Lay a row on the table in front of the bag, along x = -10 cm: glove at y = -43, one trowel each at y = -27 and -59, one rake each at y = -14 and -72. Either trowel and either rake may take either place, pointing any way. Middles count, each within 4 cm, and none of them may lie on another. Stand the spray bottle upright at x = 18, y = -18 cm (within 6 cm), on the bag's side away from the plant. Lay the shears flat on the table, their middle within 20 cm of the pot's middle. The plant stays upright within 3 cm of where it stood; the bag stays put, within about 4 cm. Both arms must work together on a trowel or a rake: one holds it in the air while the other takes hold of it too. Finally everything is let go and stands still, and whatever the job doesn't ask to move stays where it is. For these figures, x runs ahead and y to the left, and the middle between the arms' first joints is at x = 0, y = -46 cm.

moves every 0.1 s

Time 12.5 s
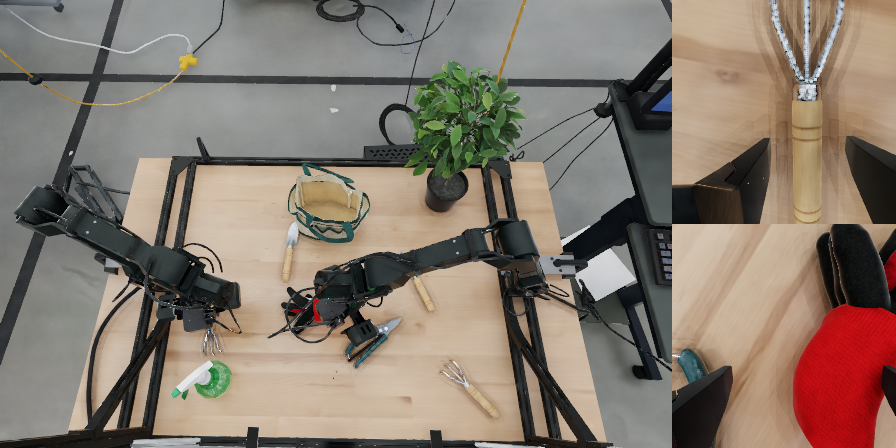C565 R501743298467592481450500587079 L422750299504597476402499479040

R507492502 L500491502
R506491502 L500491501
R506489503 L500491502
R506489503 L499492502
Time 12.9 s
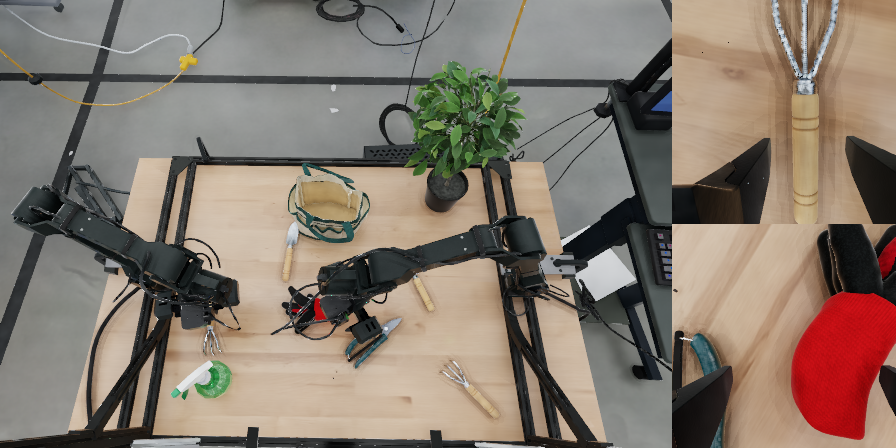C565 R503740299468593481450501587079 L421747300504597476402499479040

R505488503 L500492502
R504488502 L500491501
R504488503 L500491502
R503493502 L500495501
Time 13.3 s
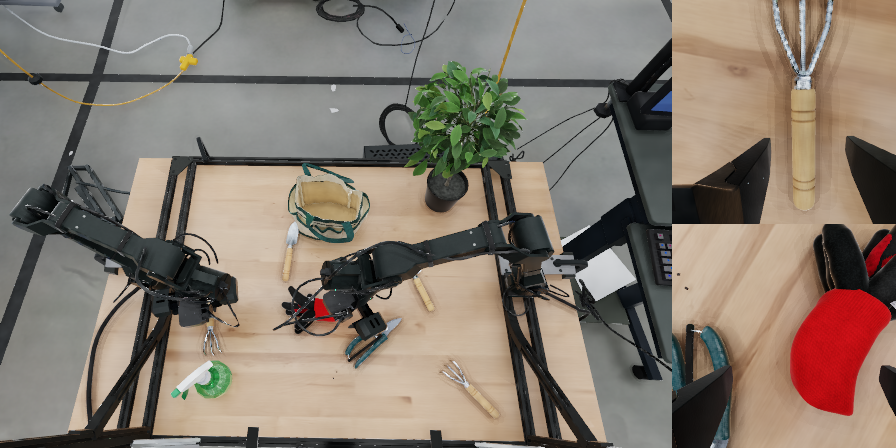C565 R505735301468593481450501587079 L421744300504597476402499479040

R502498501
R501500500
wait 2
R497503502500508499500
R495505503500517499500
